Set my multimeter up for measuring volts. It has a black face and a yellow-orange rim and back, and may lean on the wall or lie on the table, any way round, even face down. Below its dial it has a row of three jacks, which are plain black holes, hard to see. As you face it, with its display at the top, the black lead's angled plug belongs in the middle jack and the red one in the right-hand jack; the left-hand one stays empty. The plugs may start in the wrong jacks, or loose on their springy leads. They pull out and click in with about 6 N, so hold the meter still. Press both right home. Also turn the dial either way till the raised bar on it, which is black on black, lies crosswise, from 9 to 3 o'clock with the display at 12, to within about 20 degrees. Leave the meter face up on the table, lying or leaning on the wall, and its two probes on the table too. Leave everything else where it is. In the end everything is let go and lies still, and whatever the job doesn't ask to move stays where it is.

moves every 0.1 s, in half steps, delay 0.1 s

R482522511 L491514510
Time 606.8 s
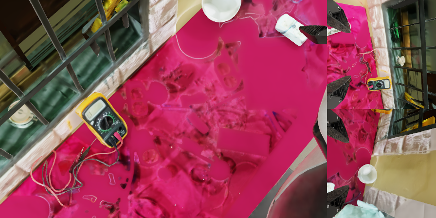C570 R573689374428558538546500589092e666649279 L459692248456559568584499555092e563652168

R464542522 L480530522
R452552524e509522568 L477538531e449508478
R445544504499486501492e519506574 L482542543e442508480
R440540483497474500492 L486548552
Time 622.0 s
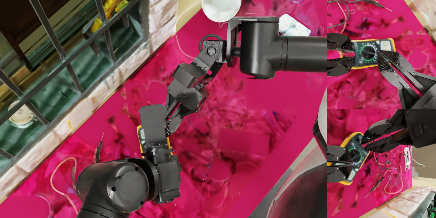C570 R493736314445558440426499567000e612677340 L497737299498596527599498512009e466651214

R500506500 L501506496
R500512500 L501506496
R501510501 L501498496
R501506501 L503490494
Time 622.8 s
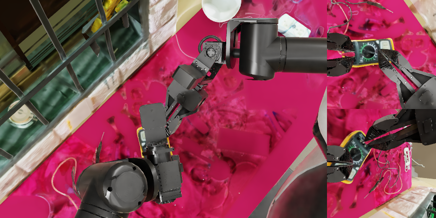C570 R493736314444557440426499567000e611677339 L498733298499597526599498513009e466650214

R503504503 L507492501500478500492
R503504503 L515500498500480497492
R503504503 L513502498500490497492e512516492
R503504503 L507504498500492500492e511516494
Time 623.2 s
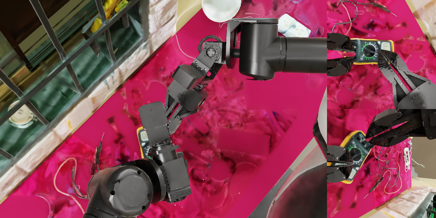C570 R493736314444557440426499567000e611677339 L500731298496597526597497525009e467651212

R503504503 L507506501500490500492
R503504503 L510508501500490497492
R503504503 L511508502500490497492
R503504503 L507506501500492500492
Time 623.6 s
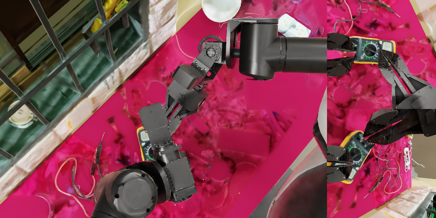C570 R493736314444557440426499567000e611677339 L501732298495597525595497531009e468653211

R503504503 L506502500
R503504503
R503504503
R503504503
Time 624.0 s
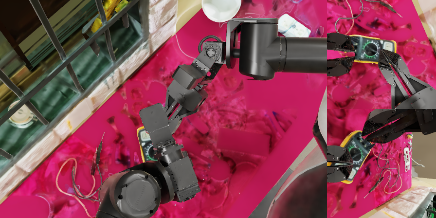C570 R493736314444557440426499567000e611677339 L502733298495597525594496534009e469654211

R503504503
R503504503
R503504503
R503504503
R503504503
R503504503
R503504503
R503504503
R503504503
R503504503 L500502503
R503504503 L500502506
R503504503 L500502503
R503504503
R503504503
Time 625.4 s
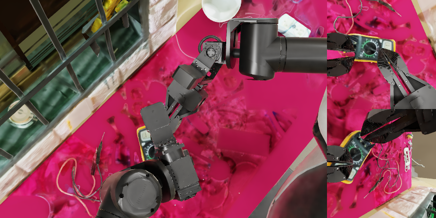C570 R493736314444557440426499567000e611677339 L502733299495597525594496534009e469655212

R503504503
R503504503
R503504503
R503504503
R501504501
R501504501
R501504501
R501504501
R501504501
R501504501
R501504501 L500504503
R501504501 L499508504
R501504501 L500510503
R501504501 L501506501
R501504501
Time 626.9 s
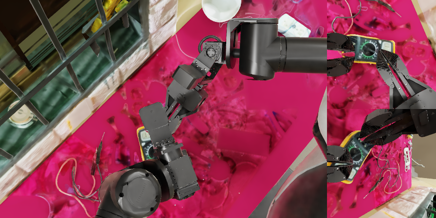C570 R493736314444557440426499567000e611677339 L501734299494597525594497534009e469655212

R501504501
R501504501
R501504501
R501504501
R501504501
R501504501
R501504501
R501504501
R501504501
R501504501
R501504501
R501504501 L500504500
R501504501 L501510501
R501498501 L500514500
R501494501 L499514501
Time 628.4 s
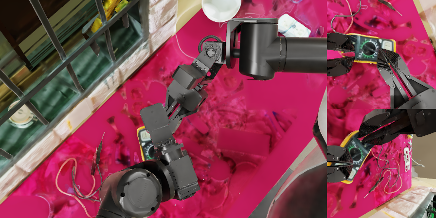C570 R493736314444557440426499567000e612677339 L502736299494597525594497534009e470655212

R501492501 L500512503
R501494501 L500506500
R501494499 L500504500
R500494497 L500504500
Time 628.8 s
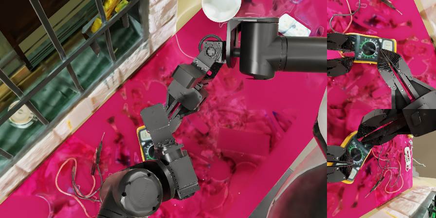C570 R493736314445558440426499568000e612677340 L502737300494597525594497534009e470656213

R500494497 L499504499
R500494497 L499500499
R500494497 L500496497
R497496497 L500492497
R499496499 L499492499
L499494501
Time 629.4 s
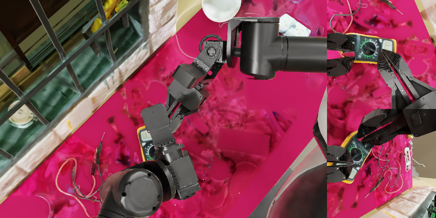C570 R493736314445558440426499567000e612677340 L502737299495597525594496534009e470656213

L496496502
L496496502
L496496502
L496496502
L499496501
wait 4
L499506501
L499512501
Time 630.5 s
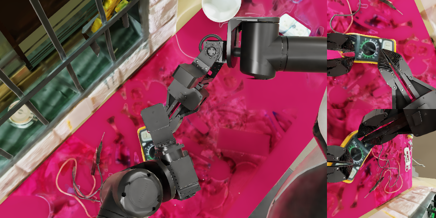C570 R493736314445558440426499567000e612677340 L502736299495597525594496534009e470656212

L500508500500500500514
L501502499499500499507
L501478496
L497456492
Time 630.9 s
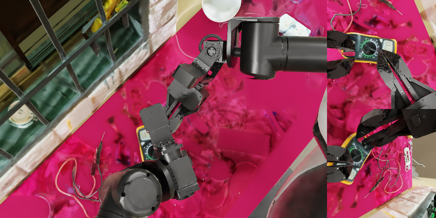C570 R493736314445558440426499567000e612677340 L502736299495597525594496534016e470655212

L481466491501514501500
L473490491502522504500
L468500490500518506500
L477502493499514504506
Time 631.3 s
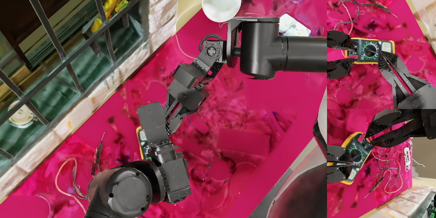C570 R493736314445558440426499567000e612677340 L499731298497596526597497525016e467651211

L480506493499512501506
L483506495499510501505
L483506492499508501500
L487504494499508501500
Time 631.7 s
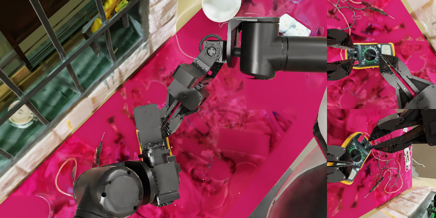C570 R493736314445558440426499567000e612677340 L496731297498596526598498518020e466649211

L485504492499508501500
L487504496500508503500
L488504495
L496504496
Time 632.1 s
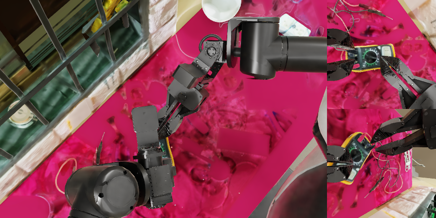C570 R493736314445558440426499567000e612677340 L493731296498596527599499512021e465648211

L497504497
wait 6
L499506499499514501500
L496514502500526503500
L496516504501522501500
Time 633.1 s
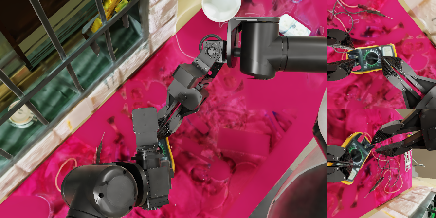C570 R493736314445558440426499567000e612677340 L492733296499596526600500505021e465648211

L500518503500514500500
L501522501499508501500
L503524503
L504514501
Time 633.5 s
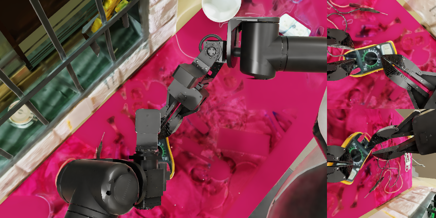C570 R493736314445558440426499567000e612677340 L491736297500596527600501496021e465648213

L506506497
L506502500500500497479
L506502500500500497479
L501502499500500500486
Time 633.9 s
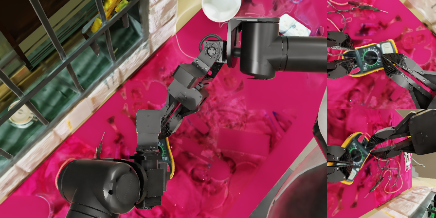C570 R493736314445558440426499567000e612677340 L492737297501596526600500495013e465648213

L500502500500500500491
L500502500500500500491
L500502500500500500491
R500506500
R500512500
R500512500 L499492499
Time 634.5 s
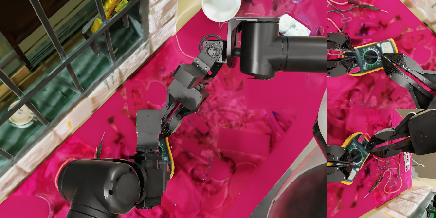C570 R493736314445558440426499567000e612677340 L492737297501596526600500495010e465648213

R499506499 L500484497
R500504500 L501472499
R501504501 L501464499
R501506501 L501468501
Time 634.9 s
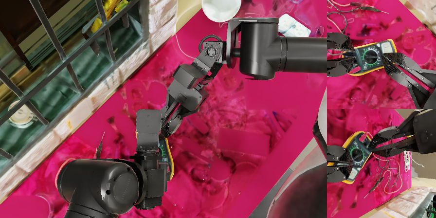C570 R493736314444557440426499567000e612677339 L492735296501597526600500496010e465648213

R501504501 L507480501501492499491
L513490501501486499491
L520496499501486499491
L515498498500492497491
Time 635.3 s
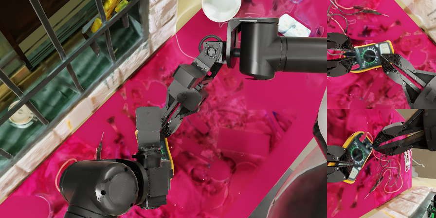C570 R493736314444557440426499567000e612677339 L493732296499596527600501502010e464647212

L513500498500494497491
L510504501500494500491e508514497
L514506499499494499491e511516497
L517504502501494496491
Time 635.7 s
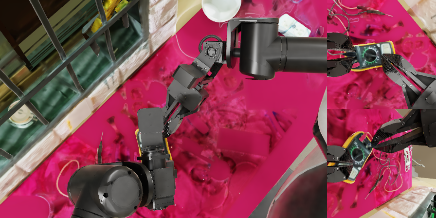C570 R493736314444557440426499567000e612677339 L494732296497596526600501507010e465649211

L511504502501494499491
L507502501
L507498501
L507496501
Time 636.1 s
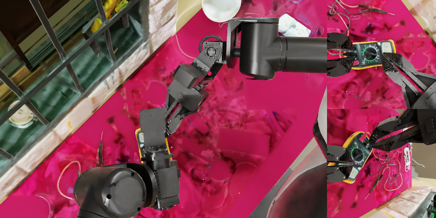C570 R493736314444557440426499567000e612677339 L496733296497596526599501511010e467651211

L504498501
L504498501
L504498501
L504498501
L504498501
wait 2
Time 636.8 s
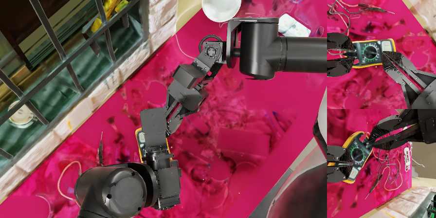C570 R493736314444557440426499567000e612677339 L496733296497596526599500510010e467651211

hold
L500504503
L500508503
L499512501
L499514501
L500510500
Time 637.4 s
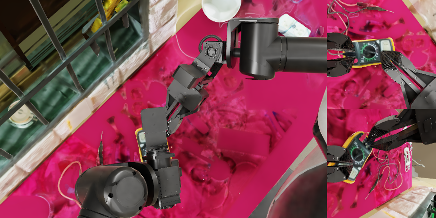C570 R493736314444557440426499567000e612677339 L497734297498596527599500510010e467651212

L499504499
L500504497
L499504499
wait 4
L500506500
L500512500
